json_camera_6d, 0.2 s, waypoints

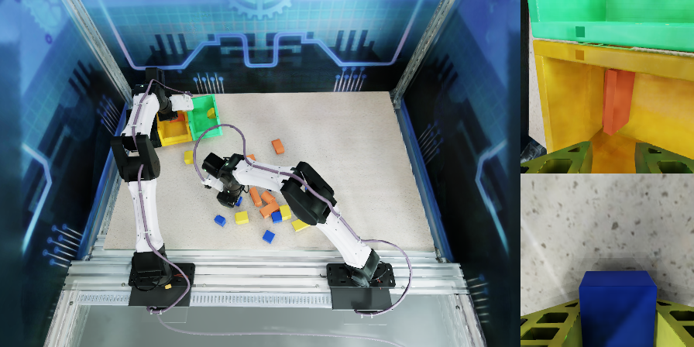R -105 88 1019, -13 43 89, 39 -80 45, 31. L -347 -244 1121, -1 1 100, 24 97 -1, 22. Camera 943, -3 -49 -87
{"right": {"position": [-0.105, 0.088, 1.019], "rotation": [-0.910, -0.410, 0.062, 0.393, -0.804, 0.446], "gripper": 0.031}, "left": {"position": [-0.347, -0.244, 1.121], "rotation": [0.971, -0.237, 0.011, 0.237, 0.971, -0.010], "gripper": 0.022}}

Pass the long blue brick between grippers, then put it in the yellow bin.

{"right": {"position": [-0.096, 0.042, 0.948], "rotation": [-0.789, -0.614, -0.012, 0.534, -0.696, 0.480], "gripper": 0.014}, "left": {"position": [-0.308, -0.241, 1.029], "rotation": [0.959, -0.262, -0.110, 0.274, 0.955, 0.111], "gripper": 0.033}}
